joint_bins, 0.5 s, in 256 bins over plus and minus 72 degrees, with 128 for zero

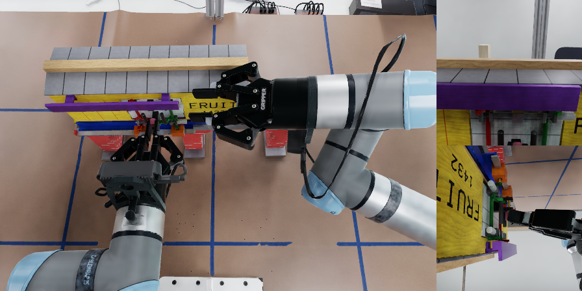R joints 37 -59 102 -10 115 -159, 400 10 412, 11 97 -23, -99 11 1, 39. L joints -4 -117 -121 -80 -18 -88, 413 106 299, 97 1 -26, 2 -100 1, 12. Camera 188 -17 806, 35 -1 -94, -1 -100 1

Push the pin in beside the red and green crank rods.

128 128 128 128 128 128 113 128 128 128 129 128 127 78
